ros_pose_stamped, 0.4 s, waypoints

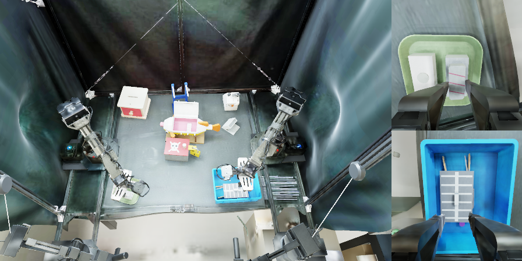R -240 -253 144, 0 17 -99, 100 2 0, 30. L -231 306 44, -4 1 -100, -96 29 4, 24. Camera -690 -14 1340, 53 -3 -85, -4 -100 1
right_pose: {position: {x: -0.2395, y: -0.2535, z: 0.1445}, orientation: {x: -0.699, y: -0.710, z: -0.061, w: 0.059}}
right_gripper: {position: 0.0296}
left_pose: {position: {x: -0.2314, y: 0.3059, z: 0.0441}, orientation: {x: 0.596, y: -0.803, z: -0.017, w: 0.014}}
left_gripper: {position: 0.0237}

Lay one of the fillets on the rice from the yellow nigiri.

right_pose: {position: {x: -0.2394, y: -0.2535, z: 0.1443}, orientation: {x: -0.699, y: -0.710, z: -0.061, w: 0.059}}
right_gripper: {position: 0.0299}
left_pose: {position: {x: -0.2308, y: 0.3082, z: 0.0400}, orientation: {x: 0.593, y: -0.805, z: -0.018, w: 0.006}}
left_gripper: {position: 0.0366}
